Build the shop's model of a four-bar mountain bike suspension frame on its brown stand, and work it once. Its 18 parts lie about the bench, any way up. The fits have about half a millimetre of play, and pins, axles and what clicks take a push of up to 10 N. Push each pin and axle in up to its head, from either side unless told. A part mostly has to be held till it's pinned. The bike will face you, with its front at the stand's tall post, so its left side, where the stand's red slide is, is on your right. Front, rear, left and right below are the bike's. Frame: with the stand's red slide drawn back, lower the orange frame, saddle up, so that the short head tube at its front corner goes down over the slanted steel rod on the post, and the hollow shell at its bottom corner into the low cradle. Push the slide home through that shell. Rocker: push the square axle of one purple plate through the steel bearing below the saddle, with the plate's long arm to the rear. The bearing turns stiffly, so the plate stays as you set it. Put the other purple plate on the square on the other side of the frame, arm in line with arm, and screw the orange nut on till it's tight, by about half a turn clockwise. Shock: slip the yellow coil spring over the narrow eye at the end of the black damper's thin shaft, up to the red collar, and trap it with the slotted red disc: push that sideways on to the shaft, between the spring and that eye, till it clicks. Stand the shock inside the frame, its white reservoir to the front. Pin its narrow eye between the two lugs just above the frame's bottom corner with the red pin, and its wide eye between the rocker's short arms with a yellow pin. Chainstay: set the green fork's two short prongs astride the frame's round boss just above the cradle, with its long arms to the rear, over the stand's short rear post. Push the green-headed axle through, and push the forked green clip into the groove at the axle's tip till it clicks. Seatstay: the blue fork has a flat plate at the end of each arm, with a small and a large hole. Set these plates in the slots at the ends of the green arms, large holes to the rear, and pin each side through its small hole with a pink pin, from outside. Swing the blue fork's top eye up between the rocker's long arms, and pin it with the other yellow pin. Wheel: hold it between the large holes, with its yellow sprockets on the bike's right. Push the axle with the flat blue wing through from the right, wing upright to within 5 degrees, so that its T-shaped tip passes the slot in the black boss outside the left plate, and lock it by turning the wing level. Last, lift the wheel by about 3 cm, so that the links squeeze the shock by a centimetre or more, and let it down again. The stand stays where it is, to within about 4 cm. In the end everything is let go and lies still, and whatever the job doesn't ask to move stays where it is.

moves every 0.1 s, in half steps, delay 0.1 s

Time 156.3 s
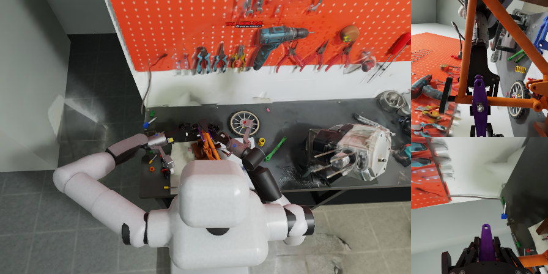C562 R499740395428523566510597477025e582758287 L492741395594496534513597478020e392697321

L503500500
L504500501
L504498501
hold
hold
hold
L503500500
L504500501
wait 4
L503500500500500500514
L503500500500500500511
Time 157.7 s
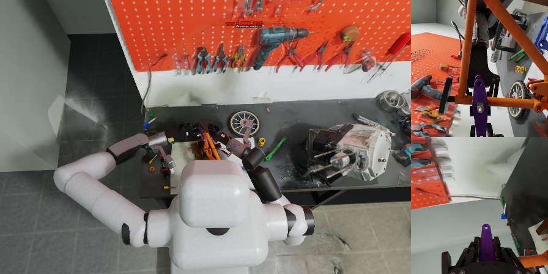C562 R499740395428523566510597477025e582758287 L492741395594496534513597478021e392697322

L501500498500500500508
hold
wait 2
L471504489497500503500
L443506478
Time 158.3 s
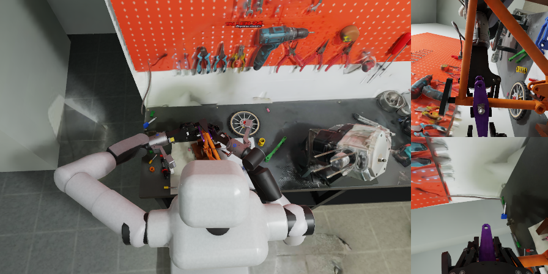C562 R499740395428523566510597477025e582758287 L492741394594496534513597477029e392697321

L442506483497498503500
L454516483490494515500
L461524478481492526500
L458522478480490527500
